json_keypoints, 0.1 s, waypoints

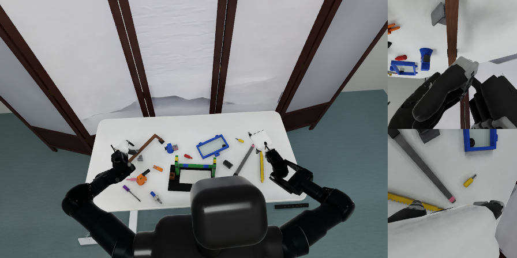R 506 -285 156, 33 10 -94, 90 28 34, 95, tips -18 113 192, -9 206 181, -25 143 149, -46 148 144, -68 151 138. L 533 338 107, 48 -60 -64, 78 62 0, 33, tips 44 115 189, 44 187 194, 49 130 148, 69 134 140, 89 138 129. Camera -104 41 1182, 57 -2 -82, -4 -100 -1
{"right": {"points": [466.4, -297.0, 269.0, 453.9, -300.9, 136.6, 557.2, -269.1, 175.8], "thumb": [-18.2, 113.0, 191.5], "index": [-8.8, 205.6, 180.9], "middle": [-25.0, 142.7, 149.1], "ring": [-46.3, 147.7, 143.6], "little": [-67.7, 150.6, 138.1]}, "left": {"points": [475.3, 410.1, 184.0, 553.7, 354.7, 107.2, 511.8, 321.4, 107.0], "thumb": [44.0, 115.2, 189.3], "index": [44.2, 186.7, 193.7], "middle": [49.3, 130.2, 148.4], "ring": [69.3, 134.3, 140.1], "little": [89.4, 137.9, 129.4]}}

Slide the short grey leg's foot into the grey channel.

{"right": {"points": [466.2, -297.6, 269.7, 453.9, -301.1, 137.2, 557.3, -269.8, 176.7]}, "left": {"points": [476.3, 407.4, 179.9, 554.8, 351.9, 103.7, 514.8, 320.3, 102.6], "thumb": [44.0, 116.1, 189.3], "index": [44.4, 185.8, 193.8]}}
